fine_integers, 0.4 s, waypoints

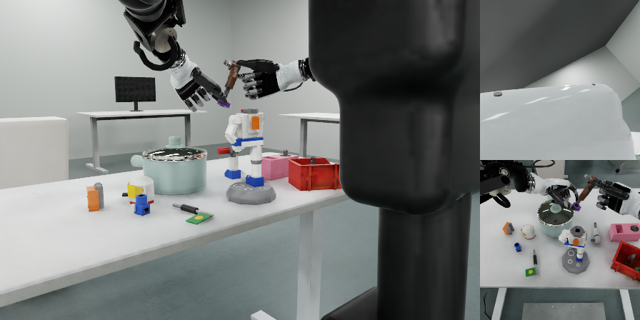R 496 -78 318, 47 70 54, 83 -13 -54, 25, tips -67 134 179, -67 174 195, -65 125 142, -84 131 131, -103 137 119. L 485 -30 232, -39 -82 -42, 92 -39 -10, 26, tips 38 113 195, 42 173 210, 45 124 155, 66 127 146, 87 134 139. Camera -271 556 254, 75 -64 -18, -65 -76 0
49593,-7770,31784,-10720,-1508,-13236,2532,-6697,13365,17900,-6723,17419,19513,-6525,12496,14246,-8381,13103,13053,-10253,13732,11949,48527,-3044,23179,18647,13201,-12712,2648,3809,11267,19496,4151,17299,20952,4549,12431,15463,6628,12730,14566,8688,13413,13934

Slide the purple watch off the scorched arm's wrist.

48360,-8979,31314,-11404,-1992,-13029,0,-6696,13346,17912,-6723,17420,19513,-6525,12496,14246,-8381,13103,13052,-10253,13732,11949,48704,-2965,23141,18656,13230,-12664,0,3808,11266,19496,4151,17295,20952,4546,12431,15456,6628,12731,14566,8688,13413,13934
